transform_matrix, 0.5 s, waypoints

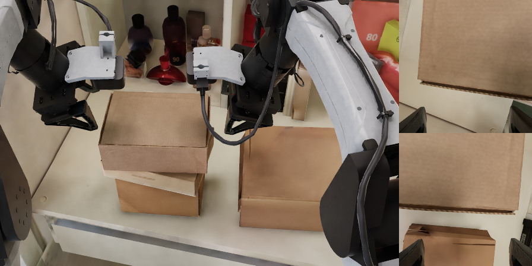R 429 12 211, 14 42 -90, 96 15 22, 71. L 412 226 216, 28 -36 -89, -96 -16 -23, 68. Camera -118 -5 734, 68 8 -73, 11 -99 -1
right matrix: -0.226 0.964 0.139 0.429 0.896 0.150 0.418 0.012 0.382 0.219 -0.898 0.211; gripper: 0.071
left matrix: 0.061 -0.959 0.276 0.412 -0.920 -0.161 -0.358 0.226 0.388 -0.232 -0.892 0.216; gripper: 0.068

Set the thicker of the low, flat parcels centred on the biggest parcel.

right matrix: -0.251 0.959 0.135 0.427 0.889 0.174 0.423 0.013 0.382 0.226 -0.896 0.213; gripper: 0.069
left matrix: 0.073 -0.960 0.270 0.405 -0.925 -0.167 -0.341 0.230 0.373 -0.225 -0.900 0.217
